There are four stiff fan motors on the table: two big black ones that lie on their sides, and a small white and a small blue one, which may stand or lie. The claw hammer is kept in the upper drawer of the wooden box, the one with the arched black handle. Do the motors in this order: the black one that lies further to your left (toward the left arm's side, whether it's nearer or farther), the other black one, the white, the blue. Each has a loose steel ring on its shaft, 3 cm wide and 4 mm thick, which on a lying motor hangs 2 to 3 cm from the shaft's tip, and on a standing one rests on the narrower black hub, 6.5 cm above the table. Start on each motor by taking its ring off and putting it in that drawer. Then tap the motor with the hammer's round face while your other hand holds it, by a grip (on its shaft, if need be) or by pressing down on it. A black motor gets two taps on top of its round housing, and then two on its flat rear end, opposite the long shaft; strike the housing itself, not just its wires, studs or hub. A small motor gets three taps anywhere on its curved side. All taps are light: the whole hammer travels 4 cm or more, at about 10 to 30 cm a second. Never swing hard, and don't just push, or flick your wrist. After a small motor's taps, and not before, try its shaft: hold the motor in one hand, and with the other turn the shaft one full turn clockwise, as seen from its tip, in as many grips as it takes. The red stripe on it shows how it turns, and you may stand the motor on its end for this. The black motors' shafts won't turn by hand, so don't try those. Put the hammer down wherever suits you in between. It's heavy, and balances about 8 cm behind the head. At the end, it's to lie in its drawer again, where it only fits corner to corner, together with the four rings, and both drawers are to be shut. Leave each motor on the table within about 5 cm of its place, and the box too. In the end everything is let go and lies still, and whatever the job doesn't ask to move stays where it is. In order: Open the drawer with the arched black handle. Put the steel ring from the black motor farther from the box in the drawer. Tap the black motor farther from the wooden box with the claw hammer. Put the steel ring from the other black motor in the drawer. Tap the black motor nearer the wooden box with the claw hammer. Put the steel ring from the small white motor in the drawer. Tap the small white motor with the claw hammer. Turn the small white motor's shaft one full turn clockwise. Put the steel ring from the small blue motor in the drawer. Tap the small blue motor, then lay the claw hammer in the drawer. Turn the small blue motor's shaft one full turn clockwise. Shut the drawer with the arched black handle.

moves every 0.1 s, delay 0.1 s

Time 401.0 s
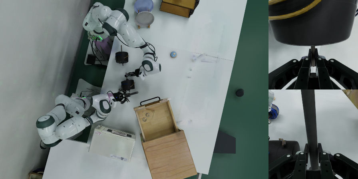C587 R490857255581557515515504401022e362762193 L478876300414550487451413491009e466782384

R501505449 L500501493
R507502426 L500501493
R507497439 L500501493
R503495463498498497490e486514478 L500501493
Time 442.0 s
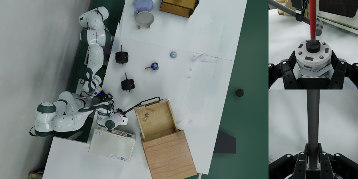C587 R477877211523596513553499415021e361755214 L446885229564526428425500433076e431784357

R508504502500496501490 L498502501
R506499506501496501490 L498502501
R505497507502496501490 L498502501
R503497506502496501490 L498502501
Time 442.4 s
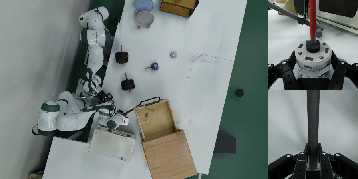C587 R479879210523597512554498416021e365754215 L446885229564526428425500433076e431784356

R502498506502497501490 L498502501
R501499506502497501490 L498502501
R500499505 L499502501
R499500503 L499502501
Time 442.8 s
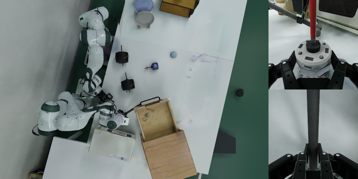C587 R479878211523596514556499417021e366754215 L446885229564526428425500433076e431784356

L499502501
L499502501
L499502501
L499502501
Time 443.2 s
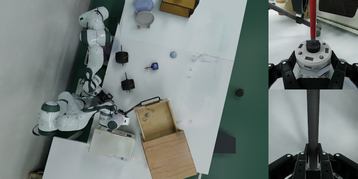C587 R479878212522597515556500417021e366754215 L446885229564526428425500433076e431784356

L499502501
R489500516 L499502501
R477500533 L499502501
R470499543 L499502501
R465498546 L499502501
R465496543 L499502501
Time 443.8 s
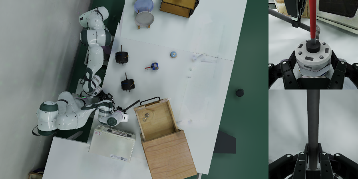C587 R474879222519597515558501419021e363754215 L446885229564526428425500433076e431784356

R465495539500503497490 L499502501
R488495505500503497490 L499502501
R508497475500504498490 L501502500
R524499453501504499490 L504502500
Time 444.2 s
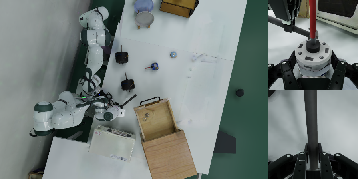C587 R470878226520597515558501418021e358755214 L445885229564526428425500434076e431784356

R538499437 L504502500
R519500471 L504502500
R496501511 L504502500
R479503541 L504502500
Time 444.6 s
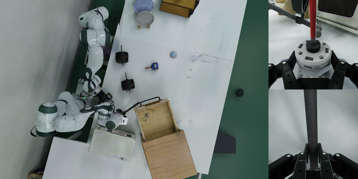C587 R477878214522596516556501417021e362755214 L445885229564526428425500434076e431784356

R470502550 L504502500
R466499545 L504502500
R466496539499502497490 L504502500
R488495503499502496490 L504502500
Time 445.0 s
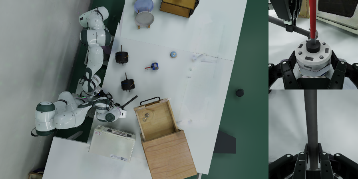C587 R471879228519597515559501419021e360755214 L445885229564526428425500434076e431784356

R508496473500503497490 L504502500
R524499451501504499490 L504502500
R538500435 L504502500
R519500471 L504502500
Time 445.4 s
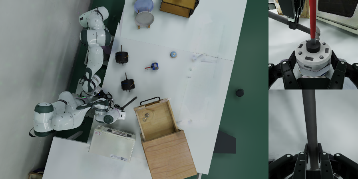C587 R474878218522596517556501417021e359755213 L445885229564526428425500434076e431784356

R495502512 L504502500
R477503543 L504502500
R469502552 L504502500
R466499546 L504502500
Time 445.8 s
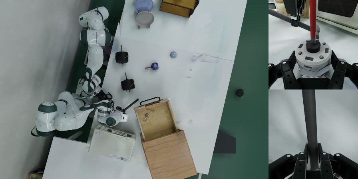C587 R473879223519597515558501418021e361755214 L445885229564526428425500434076e431784356

R466496539500502498490 L504502500
R488495503500503497490 L504502500
R506496474501504498490e499500501 L504502500
R521499454501504499490e520498503 L504502500
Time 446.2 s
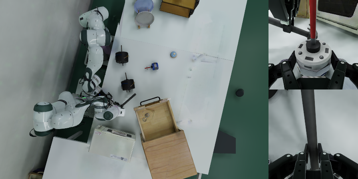C587 R470878227520597515558500418021e358755214 L445885229564526428425500434076e431784356

R535500437 L504502500
R531501449 L504502500
R522502469 L504502500
R511503490497499501490 L504502500
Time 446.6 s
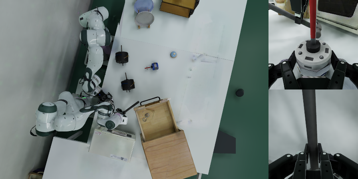C587 R478877211523596516555501417021e363754214 L445885229564526428425500434076e431784356

R505503501 L504502500
R502502503 L504502500
L504502500
L504502500
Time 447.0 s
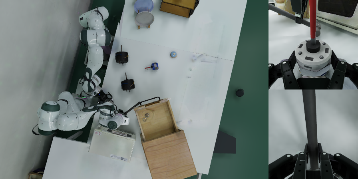C587 R479878212521597515556500417021e366754216 L445885229564526428425500434076e431784356

L504502500
L504502500
R495494502498495500490 L504502500
R490489504497489501490 L504502500
R479477507493478502490 L504502500
R469466509490470503490 L504502500
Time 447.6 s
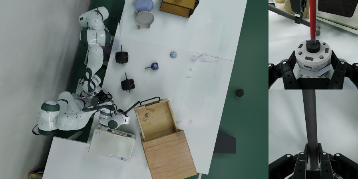C587 R478877213518597514564499423021e363754215 L445885229564526428425500434076e431784356

R463458509488465502490 L504502500
R460454510488462502490 L504502500
R462458508487461502490 L504502500
R465465507487461502490 L504502500
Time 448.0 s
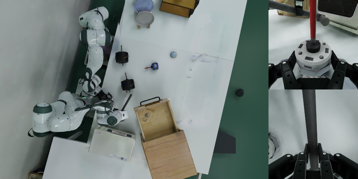C587 R469866218510599508588495452021e353756212 L445885229564526428425500434076e431784356

R473476506486461502490 L504502500
R479485505485461503490 L504502500
R484494506484461504490 L504502500
R488499507484461504490 L504502500
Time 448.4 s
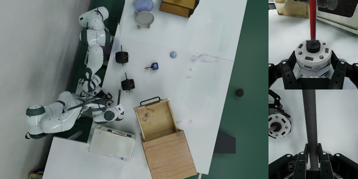C587 R462860220505600499599495491021e345758209 L445885229564526428425500434076e431784356

R494506507486466504490 L504502500
R499512506487471503490 L504502500
R507521504490480502490 L504502500
R513530503492487501490 L504502500
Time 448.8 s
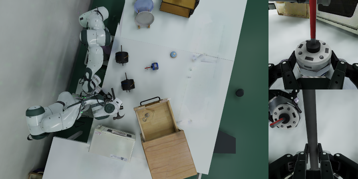C587 R461862224503599490598499521021e348758209 L445885229564526428425500434076e431784356

R520537503494493500490 L504502500
R524542502495496500490 L504502500
R523544500496497500490 L504502500
R521544499496498500490 L504502500
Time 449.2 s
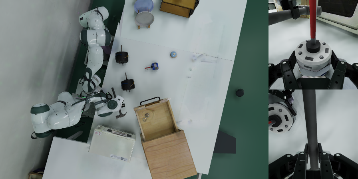C587 R466872226504599488597500526021e358755213 L445885229564526428425500434076e431784356

R516542498497498499490 L504502500
R511540498 L504502500
R507535498 L504502500
R502531499 L504502500
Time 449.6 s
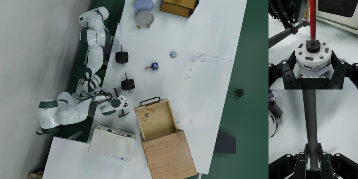C587 R470883226504599485596500527021e369753219 L445885229564526428425500434076e431784356

R500524500 L504502500
R498518501 L504502500
R498511501 L504502500
R497507501 L504502500
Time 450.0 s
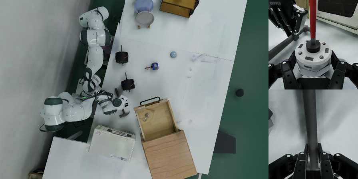C587 R471888225504599484596501527021e374753223 L445885229564526428425500434076e431784356

R497504501 L504502500
R497503501 L504502500
R497503502501500500528 L504502500
R497503502501500500528 L504502500
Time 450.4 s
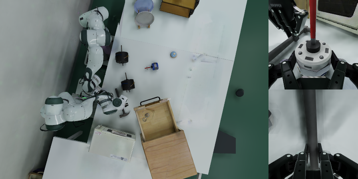C587 R471889225504599484596501527021e375753223 L445885229564526428425500434076e431784356

R497503502501500500528 L504502500
R496503501501500500519 L504502500
R495504500501500501506 L504502500
R494504500 L504502500
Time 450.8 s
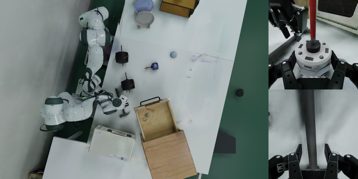C587 R471888226505599485596500527049e375753223 L445885229564526428425500434076e431784356

R495504501 L504502500
R496503501 L504502500
R498502501 L504502500
L504502500
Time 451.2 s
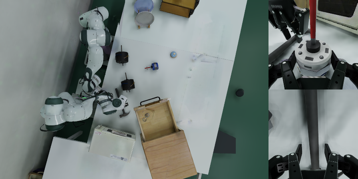C587 R470889226504599485596500527049e374753223 L445885229564526428425500434076e431784356

L504502500
L504502500
L504502500
L504502500
L504502500
L504502500
L504502500
L504502500
L504502500
L504502500
R499489501 L504502500
R498479503 L504502500
R490459505500494501500 L504502500
R481442506500490502500 L504502500
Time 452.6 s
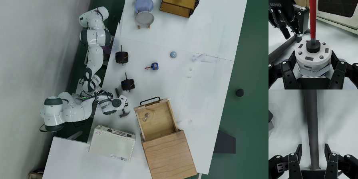C587 R470887227504599486596500528049e370754220 L445885229564526428425500434076e431784356

R467430505500481502500 L504502500
R456425502500475502500 L504502500
R447425499501467502500 L504502500
R442427498502462503500 L504502500
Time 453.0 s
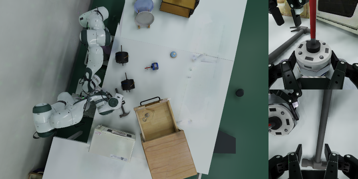C587 R461867230502599489587504549049e353758208 L445885229564526428425500434076e431784356

R442434498503455503500 L504502500
R445439499503450502500 L504502500
R453452501503446502507 L504502500
R460461502503444502507e469548454 L504502500
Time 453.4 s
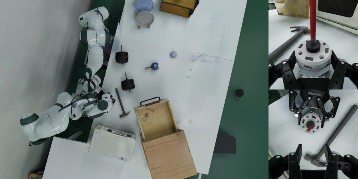C587 R445849231501600496553503585049e334770193 L445885229564526428425500434076e431784356

R473478502502448501507 L504502500
R484491501502453501500 L504502500
R497508499501466501500 L504502500
R507520497499476501500e523512472 L504502500
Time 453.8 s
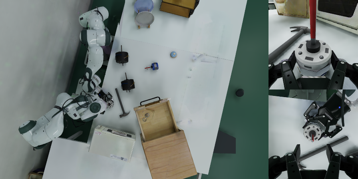C587 R438844234501600503504497600056e330780182 L445885229564526428425500434076e431784356

R511530495497487501500e525507477 L504502500
R513535496496494500500 L504502500
R510537496497498498495 L504502500
R508537493496500498495e510504491 L504502500
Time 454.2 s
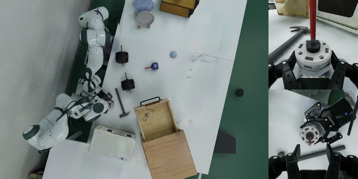C587 R440854235498600504491496600056e335783176 L445885229564526428425500434076e431784356

R507534491496502498483e508504492 L504502500
R506530492496503498488 L504502500
R507521494496504498480 L504502500
R506514494496504497491 L504502500
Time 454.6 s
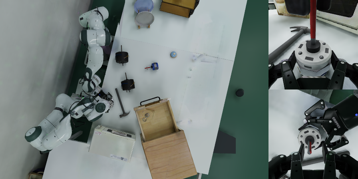C587 R440863235497600504489496599039e337784174 L445885229564526428425500434076e431784356

R507507493496504497492e505504494 L504502500
R507503492496504497500e505503495 L504502500
R508501492496505497500 L504502500
R507499493496505497500 L504502500
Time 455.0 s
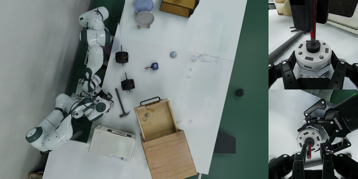C587 R440865235498600504489496599031e338784173 L445885229564526428425500434076e431784356

R507499492496505497500 L504502500
R506499492496505498500 L504502500
R505499494497504498470 L504502500
R503499496498503499470 L504502500
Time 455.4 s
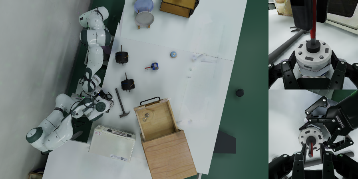C587 R441865234500600501492499600030e338785172 L445885229564526428425500434076e431784356

R502499497499501500470 L504502500
R501499499500500500487 L504502500
R500499501500500500491 L504502500
R501499501500500500491 L504502500
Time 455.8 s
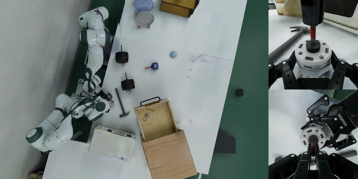C587 R441865233500600500493500600010e338784173 L445885229564526428425500434076e431784356

R500499501500500500491 L504502500
L504502500
L504502500
L504502500
L504502500
L504502500
L504502500
L504502500
L504502500
L504502500
L504502500
L504502500
L504502500
L504502500
L504502500
R500499501500522500491 L504502500
R500499500500544500491 L504502500
R500499500500561500491 L504502500
R500499501500569500491 L504502500
R500499501500573500491 L504502500
